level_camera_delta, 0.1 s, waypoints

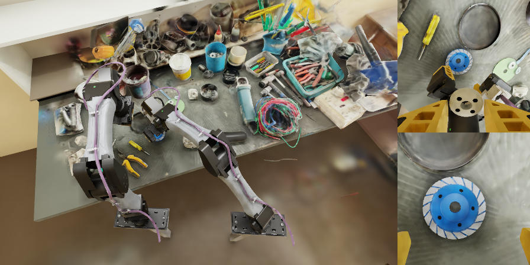R -186 894 507, -27 92 29, 71 -2 71, 93. L -273 727 468, 3 96 28, 7 -28 96, 27. Camera 964, -1 88 48, 100 1 0

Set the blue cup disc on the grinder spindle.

R497506494497498499500 L500500500500500500484
